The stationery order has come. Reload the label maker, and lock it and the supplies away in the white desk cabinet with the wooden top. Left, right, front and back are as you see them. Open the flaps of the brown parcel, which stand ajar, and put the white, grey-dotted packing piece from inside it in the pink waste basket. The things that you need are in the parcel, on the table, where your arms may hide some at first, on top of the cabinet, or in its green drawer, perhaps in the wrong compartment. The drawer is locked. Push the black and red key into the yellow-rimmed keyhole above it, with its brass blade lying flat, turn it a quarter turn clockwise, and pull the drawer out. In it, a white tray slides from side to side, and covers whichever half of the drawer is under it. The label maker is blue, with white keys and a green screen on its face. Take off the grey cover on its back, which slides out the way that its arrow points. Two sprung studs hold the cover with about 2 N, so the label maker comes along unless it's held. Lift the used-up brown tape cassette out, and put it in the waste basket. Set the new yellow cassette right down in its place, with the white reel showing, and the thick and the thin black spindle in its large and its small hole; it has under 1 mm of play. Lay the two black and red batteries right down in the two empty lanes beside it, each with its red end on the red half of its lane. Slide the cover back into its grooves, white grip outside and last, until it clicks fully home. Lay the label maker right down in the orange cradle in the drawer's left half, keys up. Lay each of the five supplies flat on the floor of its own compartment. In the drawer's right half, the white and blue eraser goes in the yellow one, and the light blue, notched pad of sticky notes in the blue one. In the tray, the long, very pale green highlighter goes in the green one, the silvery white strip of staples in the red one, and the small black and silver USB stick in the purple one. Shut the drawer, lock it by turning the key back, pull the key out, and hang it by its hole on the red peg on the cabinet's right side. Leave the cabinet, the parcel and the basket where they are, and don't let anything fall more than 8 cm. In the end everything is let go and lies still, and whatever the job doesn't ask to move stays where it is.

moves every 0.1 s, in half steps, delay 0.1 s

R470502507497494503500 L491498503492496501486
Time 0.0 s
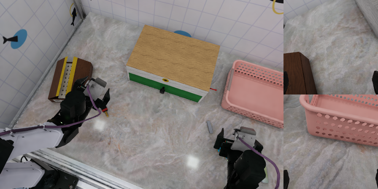C567 R588667285535545582593480471093 L455665332523539589584538461093

R441502513496490506500 L479494506484492502486
R418502519492486507500 L472488510477490500492
R438494518496492506500 L476472515484490497500
R446484522498496507491 L478474515482490496486
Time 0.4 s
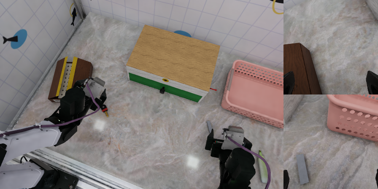C567 R577670286527550582596481481093 L452666332519547586584537461079

R444480527500498506491 L476486509476490498486
R426478531499494509495 L469484509471488498492
R444480527500498506500 L477480508480490497500
R447486524496498508495 L477480506479490495486
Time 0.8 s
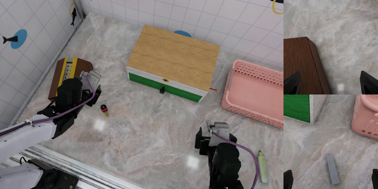C567 R564669289517553583598483490085 L448665334513557581587533463065

R442492521494498506495 L475484503477490496487
R426496525492494507500 L469478507475488494493
R444496522494498506500 L477474506481490494500
R446498522493500505495 L478476504479490495486
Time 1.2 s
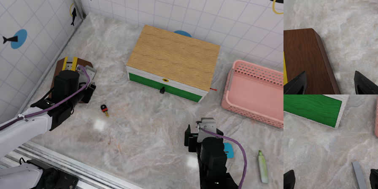C567 R554669291511556582599486497080 L444664335510565575588529464052

R440496522491498505495 L477482502476488494486
R422494526491494505500 L472480504475486494493
R442494523493498505500 L476484504479488495500
R446496520493498505495 L477496500475488496487
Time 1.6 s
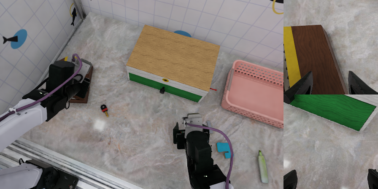C567 R542669294504560580599488504076 L441661337507571570591524466039

R441500519491498503495 L473502497471488496487
R423498524491494503500 L470496500468486495492
R438494523493498505500 L475492501475488494500
R442496521492498503500 L478494497475488494487
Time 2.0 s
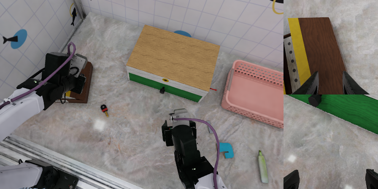C567 R531669297498563578599490511071 L437660338503579561593519470026

R437500521491498503500 L476498494473486495487
R422500524489494504500 L471496498470484494493
R438498518491496503500 L476494498476486494500
R438500516490496502491 L475494496475486494492
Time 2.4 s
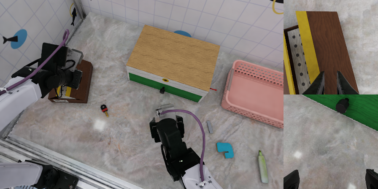C567 R520669300493566575598492516071 L433659339501585553595515474014

R431502516488494502491 L476496492472484493492
R414502521488490502495 L471494496469482492500
R433502514491492503500 L476494494475486494500
R435504513488492502495 L477496489474486492496
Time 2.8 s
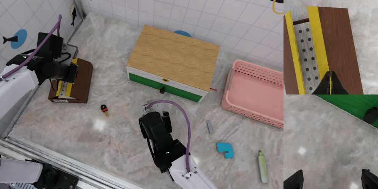C567 R508669303488569572597493522062 L430658340500590544597510480002

R431506515486492503495 L476496487472484493500
R411504520486490503500 L473494491469482492500
R427504510488492502500 L477494489474484492500
R430506506485492501495 L477496485472486493500
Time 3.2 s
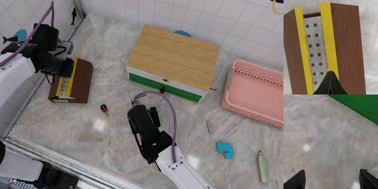C567 R495669307483572568596496529058 L426656342499594534599506487000

R429508509485490499495 L477496483469484492500
R416508516485490499500 L472494487467482491500
R433510508485492499500 L477496485472484493500
R433512503485490499500 L487500477479490495500
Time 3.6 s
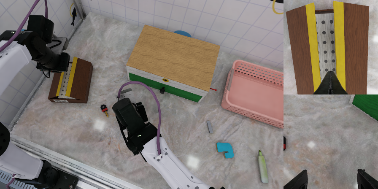C567 R483669310478574563594497535053 L422655344499597525600502494000

R431514504482490498500 L497502474483494495500
R421512510484490497500 L501502478488496496500
R433512503484490497500 L498500484490498497500
R445516495484492497491 L500498487490498497500
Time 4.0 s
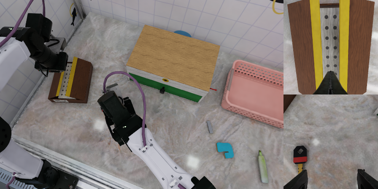C567 R471669313474577559591499541053 L422655342500598521600501495000

R457518494485494495491 L498498490493498498500
R460516500488496496495 L498500494
R463516497488496496500 L498502494
R469516492488496496500
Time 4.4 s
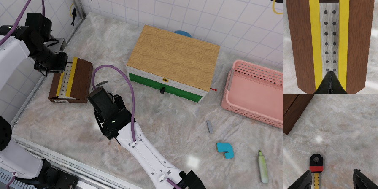C567 R466669314473579556590499544045 L422655341500598518600500496000

R476516492488496496500
R480514492490498495500
R481514494490498497500
R480516492492498496500
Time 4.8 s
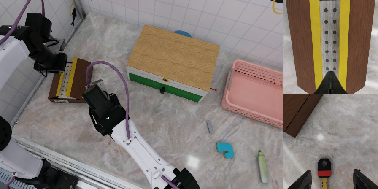C567 R461669315473580553589500546045 L422655340500598518600500496000

R478516493492496496500
R483514494492498496500
R488514491493498498500
R497514491493500498500
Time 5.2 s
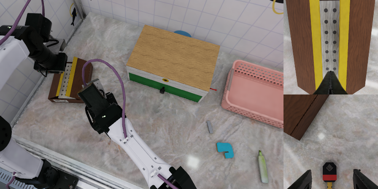C567 R459669316472581552588500547045 L422655340500598518600500496000

R498514490495500498500
R499512492
R497512492
R497512492
